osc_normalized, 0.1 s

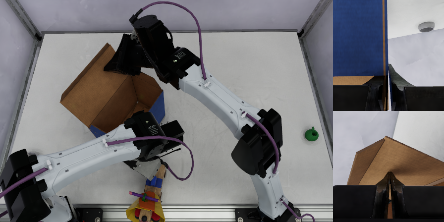R 394 170 271, 38 83 -41, 23 -52 -83, 0. L 201 165 183, 26 46 -85, -86 52 2, 3. Camera -25 -3 869, 42 1 -91, 0 -100 -1

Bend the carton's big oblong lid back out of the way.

[-0.009, -0.017, -0.005, -0.011, 0.005, -0.005, 1.00, 0.000, 0.000, 0.000, 0.000, 0.000, 0.000, 1.00]
